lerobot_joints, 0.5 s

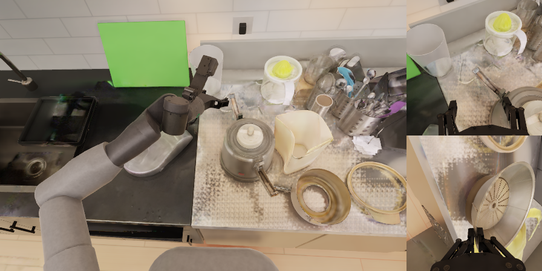R joints 71 107 -111 -69 1 -28 13, 265 -725 73, 59 -11 -80, 79 -14 60, 5. L joints -81 33 71 -91 -110 44 45, 606 37 296, 72 -34 -60, -42 -91 0, 72. Camera 99 3 911, 50 9 -86, 5 -100 -7
{"right_j1.pos": 70.9, "right_j2.pos": 106.8, "right_j3.pos": -111.0, "right_j4.pos": -69.0, "right_j5.pos": 0.7, "right_j6.pos": -27.8, "right_j7.pos": 13.4, "right_grip.pos": 7, "left_j1.pos": -81.4, "left_j2.pos": 32.7, "left_j3.pos": 70.6, "left_j4.pos": -91.5, "left_j5.pos": -110.0, "left_j6.pos": 43.9, "left_j7.pos": 45.5, "left_grip.pos": 99}

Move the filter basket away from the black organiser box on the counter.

{"right_j1.pos": 70.3, "right_j2.pos": 105.1, "right_j3.pos": -113.9, "right_j4.pos": -67.5, "right_j5.pos": 1.0, "right_j6.pos": -27.8, "right_j7.pos": 11.0, "right_grip.pos": 0, "left_j1.pos": -81.4, "left_j2.pos": 32.7, "left_j3.pos": 70.6, "left_j4.pos": -91.5, "left_j5.pos": -110.0, "left_j6.pos": 43.9, "left_j7.pos": 45.5, "left_grip.pos": 99}
